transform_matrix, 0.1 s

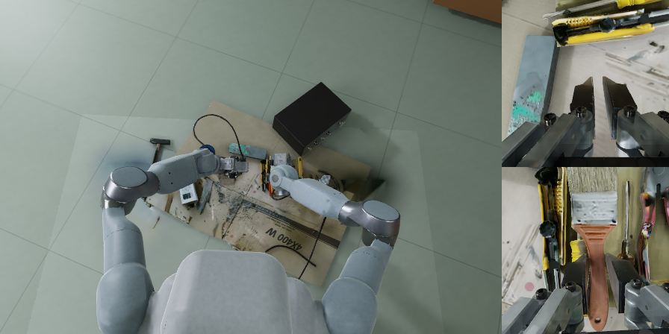R 525 -119 75, 31 3 -95, 8 -100 0, 18. L 557 5 80, 24 -52 -82, -96 -2 -27, 9. Camera 55 -20 1461, 35 1 -94, 5 -100 1
right matrix: 0.946 0.081 0.314 0.525 0.077 -0.997 0.026 -0.119 0.315 -0.001 -0.949 0.075; gripper: 0.018
left matrix: -0.123 -0.962 0.242 0.557 -0.852 -0.022 -0.523 0.005 0.508 -0.270 -0.818 0.080; gripper: 0.009

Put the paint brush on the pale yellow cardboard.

right matrix: 0.945 0.075 0.320 0.542 0.071 -0.997 0.024 -0.122 0.320 0.000 -0.947 0.077; gripper: 0.000
left matrix: -0.122 -0.963 0.241 0.557 -0.852 -0.023 -0.523 0.005 0.509 -0.269 -0.818 0.080
